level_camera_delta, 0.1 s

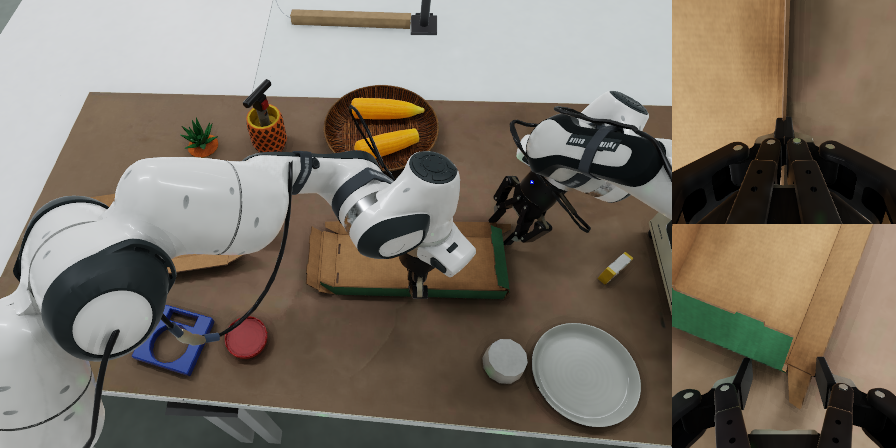R 289 917 535, -41 90 -16, -32 3 95, 57. L 98 911 408, -2 100 -9, -3 -9 -100, 3. Camera 949, -5 85 52, 100 6 0

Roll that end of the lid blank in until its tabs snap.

R493496479476509485501 L498512498498500500497
